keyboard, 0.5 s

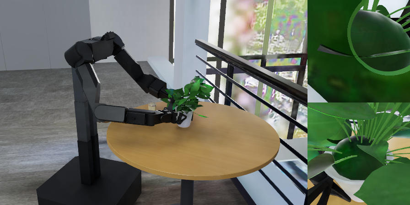R 152 688 1668, 73 21 65, 66 -1 -75, 88. L 181 723 1689, 11 7 -99, -99 0 -11, 92. Camera 797, 0 34 94, 100 0 0

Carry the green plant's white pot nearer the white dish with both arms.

R> a1 f6 w1 x5 L> f6 w1 x20
